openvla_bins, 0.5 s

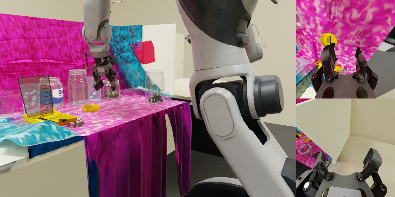R 237 -371 1605, -93 23 28, 25 -15 96, 121. L -184 -46 1137, 9 90 44, 95 5 -30, 59. Camera 274, 0 -98 -19

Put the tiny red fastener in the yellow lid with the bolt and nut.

128 128 128 128 128 128 255 144 120 120 146 125 123 255
